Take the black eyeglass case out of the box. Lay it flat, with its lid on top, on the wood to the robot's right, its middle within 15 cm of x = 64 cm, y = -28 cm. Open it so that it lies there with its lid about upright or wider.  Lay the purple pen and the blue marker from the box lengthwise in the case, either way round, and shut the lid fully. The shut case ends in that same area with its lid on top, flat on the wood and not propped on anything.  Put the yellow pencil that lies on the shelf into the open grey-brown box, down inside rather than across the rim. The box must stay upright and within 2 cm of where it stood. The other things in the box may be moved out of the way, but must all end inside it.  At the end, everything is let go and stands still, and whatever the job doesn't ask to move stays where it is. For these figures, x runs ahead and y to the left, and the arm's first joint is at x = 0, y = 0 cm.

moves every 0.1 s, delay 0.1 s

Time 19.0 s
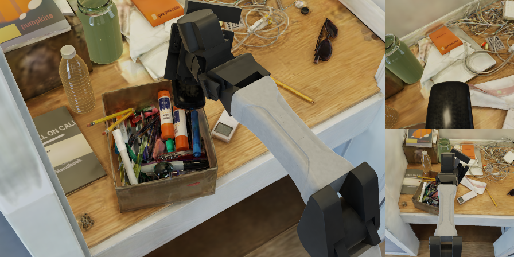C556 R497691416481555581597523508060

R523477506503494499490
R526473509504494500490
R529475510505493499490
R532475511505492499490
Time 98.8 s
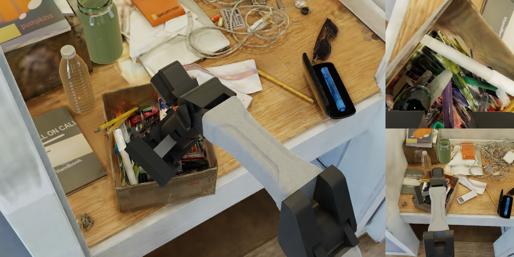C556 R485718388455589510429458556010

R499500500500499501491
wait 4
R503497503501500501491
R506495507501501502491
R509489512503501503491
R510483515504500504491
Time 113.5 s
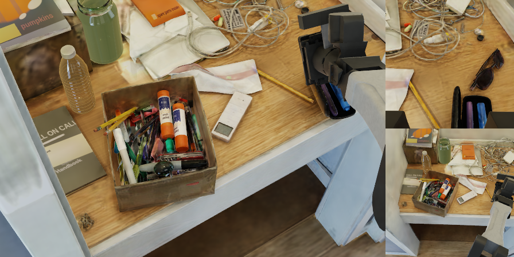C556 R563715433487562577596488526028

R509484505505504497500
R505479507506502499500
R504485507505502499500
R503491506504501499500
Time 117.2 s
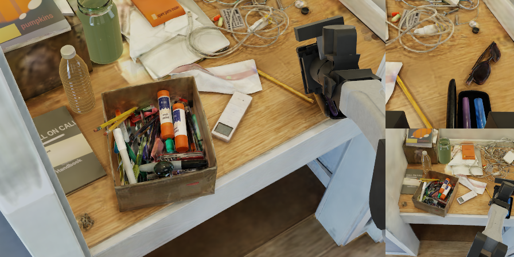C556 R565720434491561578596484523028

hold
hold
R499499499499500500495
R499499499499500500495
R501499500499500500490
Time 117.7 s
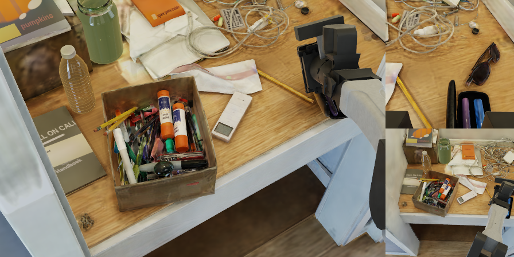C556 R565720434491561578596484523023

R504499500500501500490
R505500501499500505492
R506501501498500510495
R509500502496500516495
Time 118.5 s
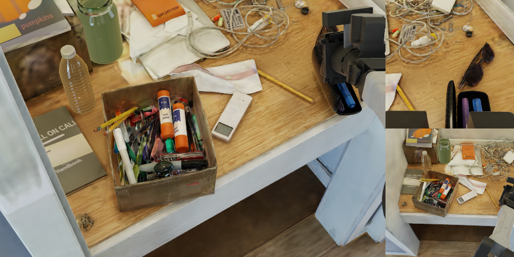C556 R571712436480559578598506520009

R497524499492496524500
R494527498492496520500
R496525497492496519500
R498520498493496519500
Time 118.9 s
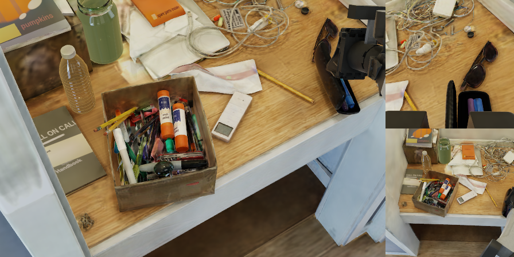C556 R573714437469558575595524521009

R500517498494497519500
R499518498494498514500
R496521497494498510500
R494522497495497507500
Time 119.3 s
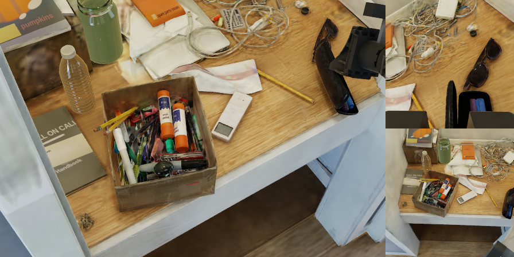C556 R574713437461555574591536521009

R494523497495497505500
R494523498495498504500
R495523498496498504500
R497522497496499503500
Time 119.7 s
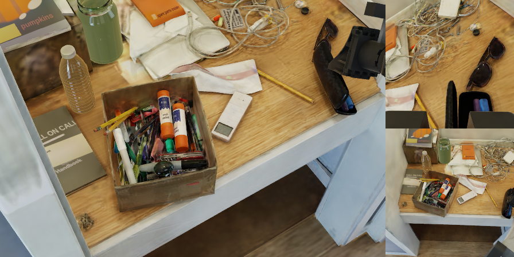C556 R573714437458554573589540522009

R498518497497499502500
R500512498
R501507499
R501504499
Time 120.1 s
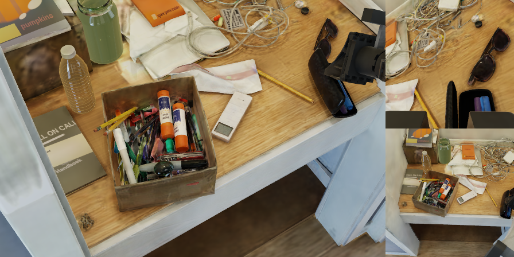C556 R572717436456555571588542522009

R502504499
R502505498
R501504498
R502503498
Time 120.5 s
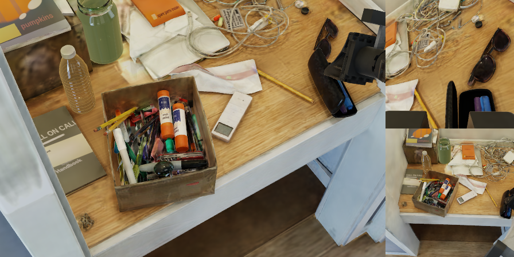C556 R572717436456555571588542522009

R502501499
R502501499
R502501499
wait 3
R504501500500500496509
R507502501501500494500
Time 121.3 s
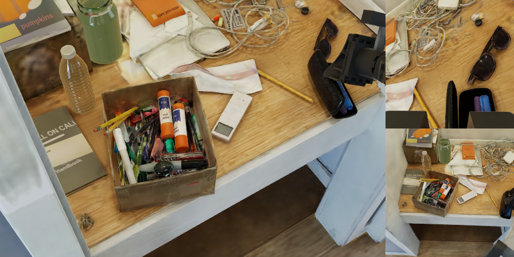C556 R572718436456555571588542522009

R512505502503499489514
R518506504504499484510
R515505503503499486500
R514504503503499486510
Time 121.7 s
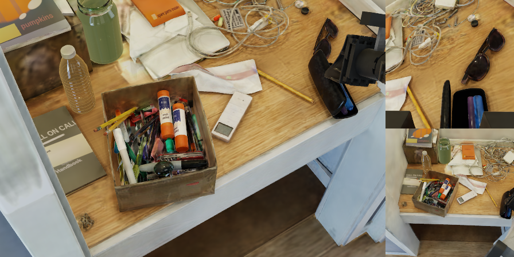C556 R575719436459557571591535523019

R513503504504498486516
R512502504504498486500
R509501503503498489500
R508501503503498490514
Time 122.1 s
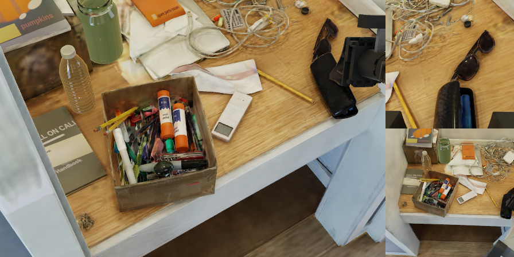C556 R579721437466560573594523526031

R508500502502498490514
R508501502502498489500
R509501502502498489500
R507499503502498491500
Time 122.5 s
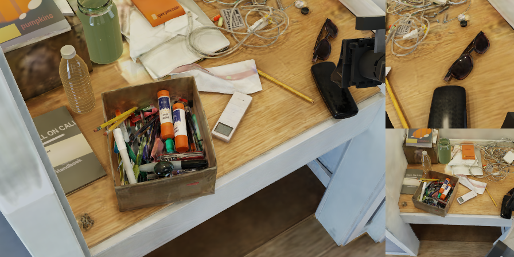C556 R582722437469561573595515528044

R503499502502499494500
R501498502502499496500
R500497502501499497500
R500495503
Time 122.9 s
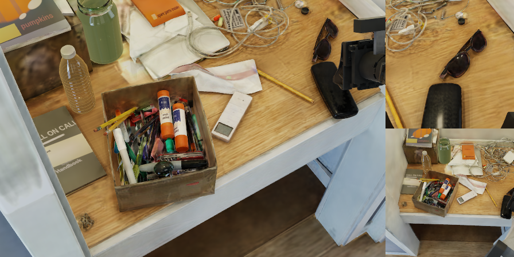C556 R583723437471562573595512528044

R500494504502499498500
R499493504
R499493504
R499493504
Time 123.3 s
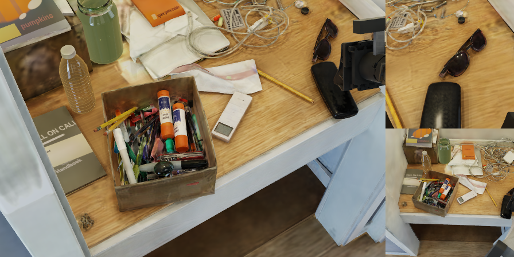C556 R583723437471563573595510529044

R498494503
R498498501
hold
hold
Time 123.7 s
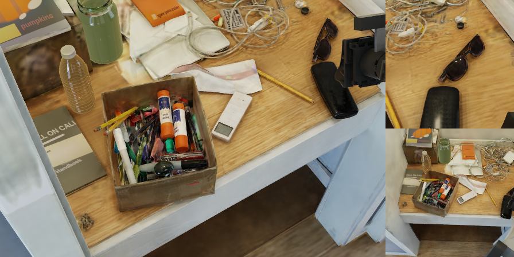C556 R583721438472561574595509529044

hold
R494498500501496499500
R488495501502492498500
R481488502505485497490
R473482504509478497490
R466486501509473497500
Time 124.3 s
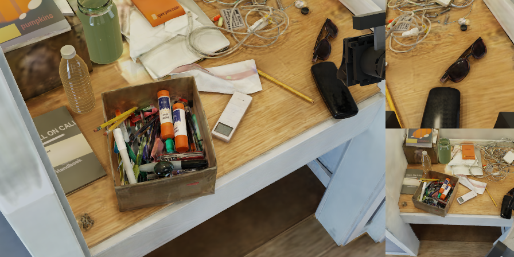C556 R583719438469560573593505535033

R461493496507471497500
R460497494507470497489
R460500493508470498492
R462501493509471499500
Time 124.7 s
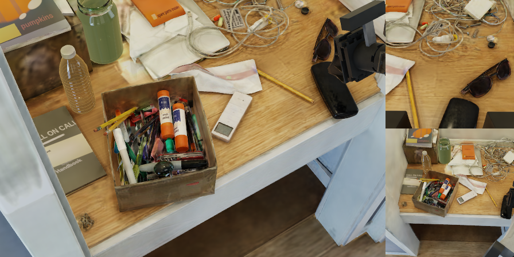C556 R573715437451557567580498560022

R463501493509473500500
R466514493506478501500
R469525493502483501500
R475526493500488501500
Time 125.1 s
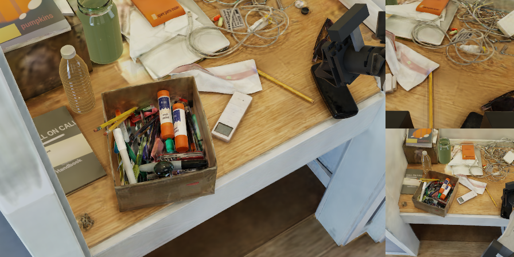C556 R566716436440553560567493574024

R479531493498492502500
R483530493497494502500
R485531492495495502500
R486532491495496502500
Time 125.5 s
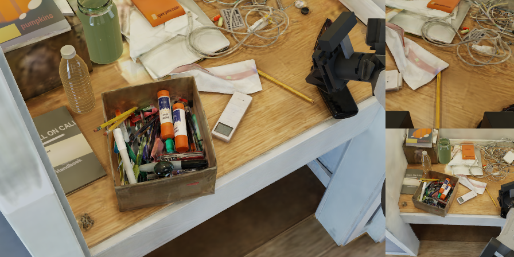C556 R563722435436553556562493578024

R486529492496496502500
R487523494497497502500
R487521495497497502500
R488521493497497502500
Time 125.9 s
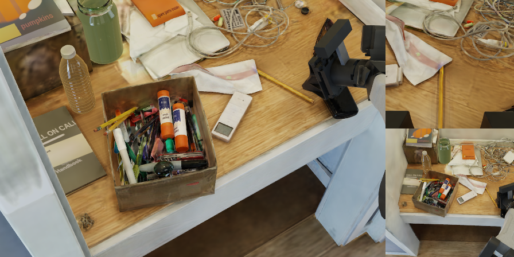C556 R562726435436554555562493578024

R488523494497497502500
R488522494497497502500
R488523494497497502500
R488522494497498502500
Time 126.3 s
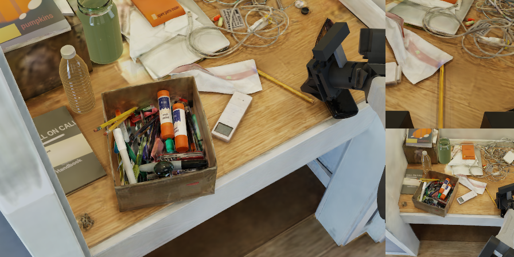C556 R561728435436554555561493579024

R489519493497498502500
R489517492496498502500
R490515492496498502500
R490514493496498502500
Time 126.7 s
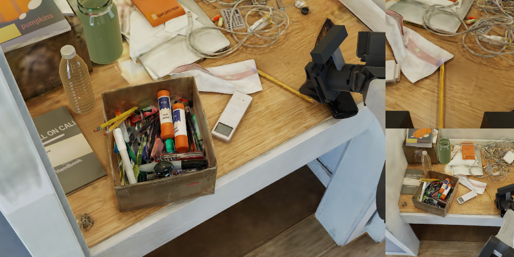C556 R561730435436553555561493579024

R490514493496498502500
R491513493497498502500
R493510494497498502500
R497505497
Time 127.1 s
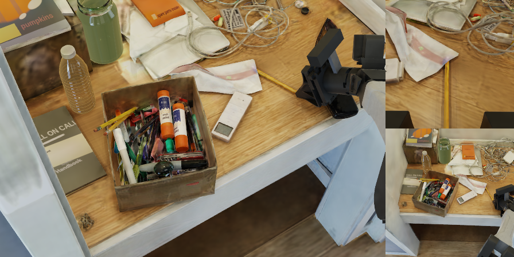C556 R558733434434554552560496580024

hold
hold
hold
hold
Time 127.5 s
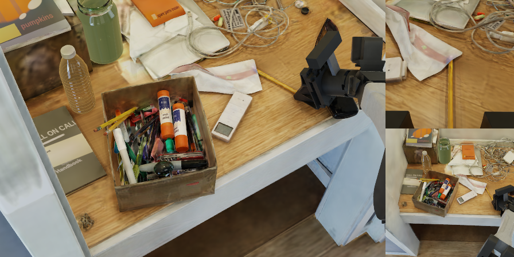C556 R558733433433554552559496580024

R501499501500501500477
R501499501500501500477
R502499501501501499490
R503499502
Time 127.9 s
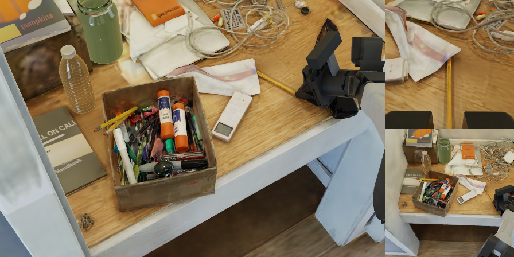C556 R558733433433554551559498581004

R503499502
R503499502
R503499501
R503499501
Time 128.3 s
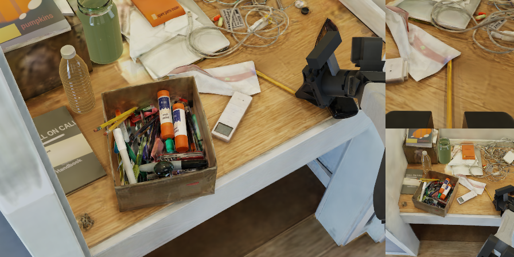C556 R558733433433554552559497580004

hold
hold
hold
R502491500501503499496
R504481502502506499496
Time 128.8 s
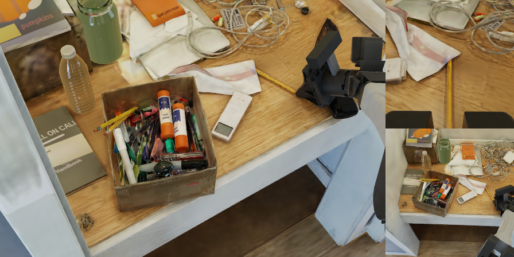C556 R558733434433553552560496580004

R507480499501511499496
R509479497500515499496
R509474495500517500496
R509470494501518500496
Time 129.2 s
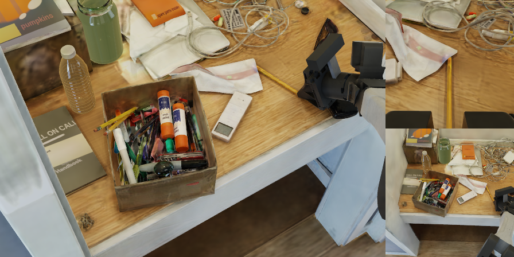C556 R560733433440553560568495573004

R503457495503514501496
R496444497504510501496
R488423503509505501496
R487428506510502501496
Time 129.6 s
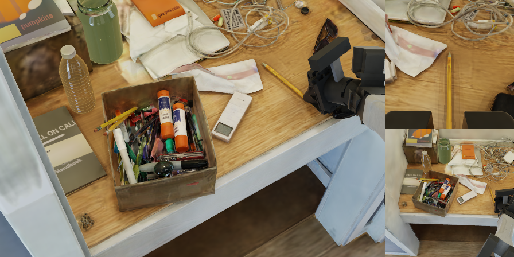C556 R562730430448555565576496565004

R484420505511499501496
R482419501510498501496
R479412499511497501496
R482419504513498501496
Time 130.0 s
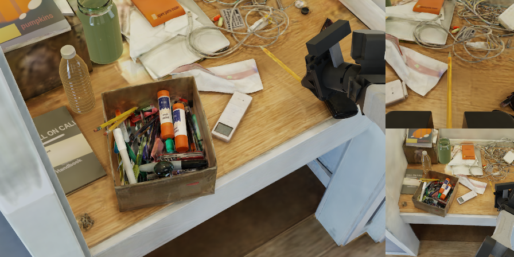C556 R558717429448553567577494564004

R487428506513498501496
R481433500510500502496
R472436494506502502496
R461443487502505502496
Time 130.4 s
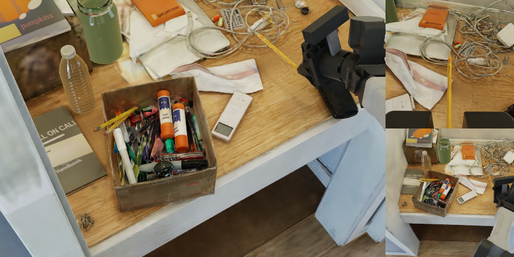C556 R554707429448550569576492564004

R454449483501506502496
R456457482500508503496
R461466478498511503496
R466474476496513502496
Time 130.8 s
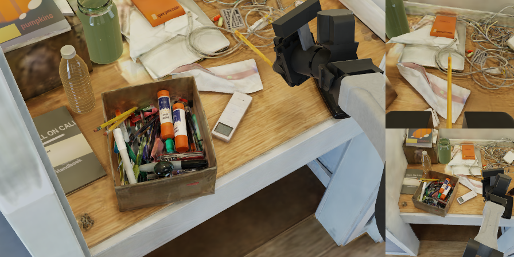C556 R537700424451552570579494560004

R467477476496514502496
R478474483499511502496
R479471482500511503496
R478468478500512503496
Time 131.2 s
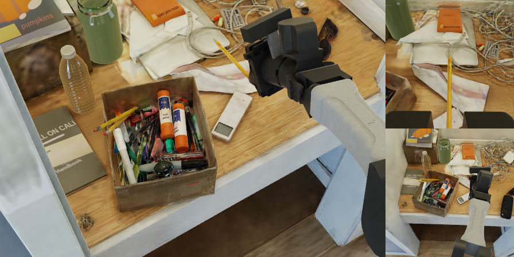C556 R526702417458557570585497553004

R474468475500513503496
R467467470501513504496
R466467468501513504496
R472468469501514504496
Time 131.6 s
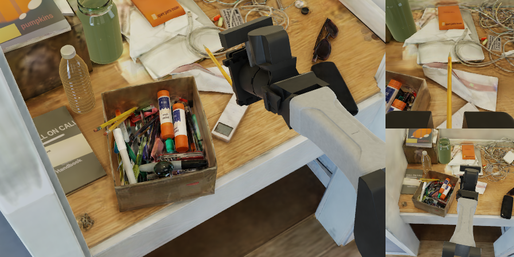C556 R518700410465560572590499544004

R476467470502515504496
R478467469503516504496
R480467469504515505496
R479467467505515505496
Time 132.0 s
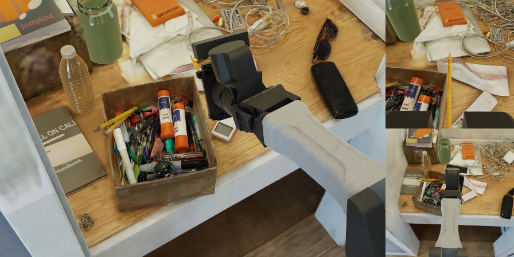C556 R506698399475561576595499532004

R481468465505515505496
R486470471505514505496
R489477475505512505496
R492485479504511504496
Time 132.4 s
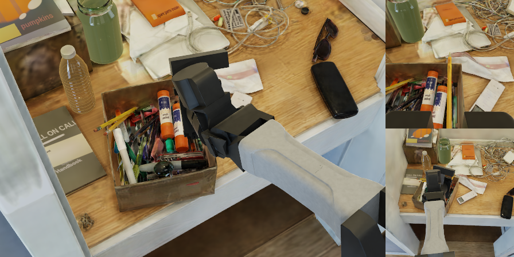C556 R499696389484559579598499521004

R496501485502509502496
R497512491500506500496
R499517496499503499496
R500523500498502499496
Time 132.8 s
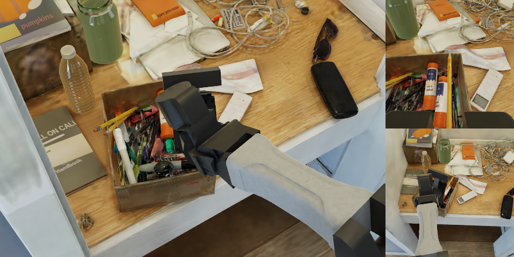C556 R498699385489559580599498514004

R500529499497501498496
R501528498496500498496
R501523498497500498496
R501516500498500499496
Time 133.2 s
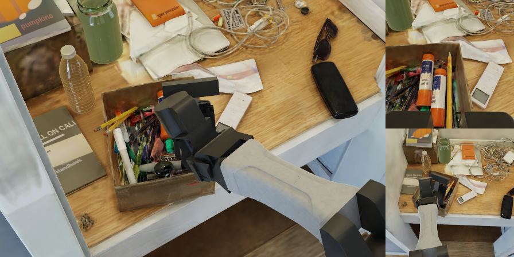C556 R499708385492561579599496513004

R500513501
R501512501
R502512500498500499496
R502512500
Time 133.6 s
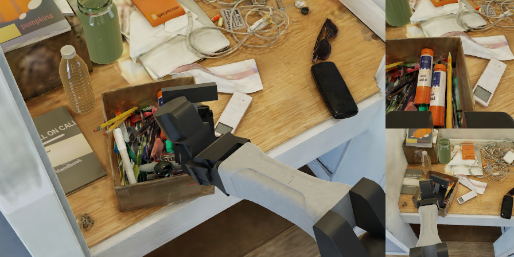C556 R499711385493562578599495513004

R502512500
R502512500498500499496
R501511500
R501507500
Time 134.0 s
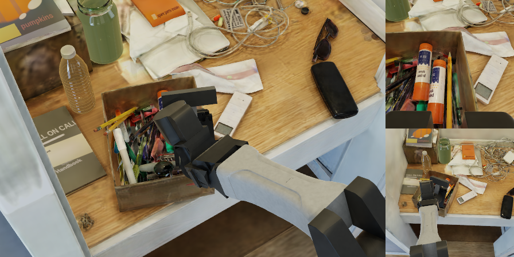C556 R499714385493562578599494513004

R500504500
hold
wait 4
R500501500499500500517
R500501500499500500517
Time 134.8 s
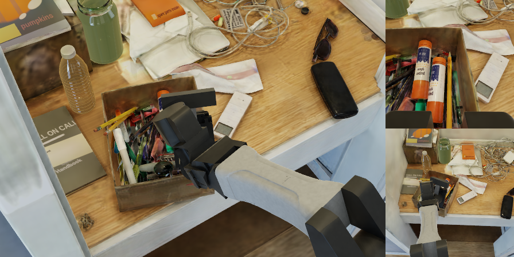C556 R499715385494563577599494513006

R499500500499499501515
hold
R496488498500499502500
R494478496501499502500
